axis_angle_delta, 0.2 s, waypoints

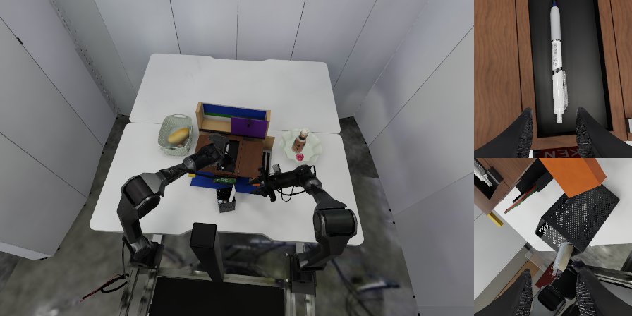R 255 -89 175, -4 82 -57, -65 -46 -61, 32. L 367 51 175, 43 -7 -90, -13 -99 2, 32. Camera -158 -44 1065, 52 3 -85, 9 -100 3

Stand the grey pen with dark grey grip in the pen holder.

right position: 1.8 -5.0 -2.0; rotation: 0.04 -0.98 0.18 24.9; gripper: 3.4
left position: 0.3 -1.0 -0.5; rotation: 0.38 0.38 0.84 2.6; gripper: 3.3
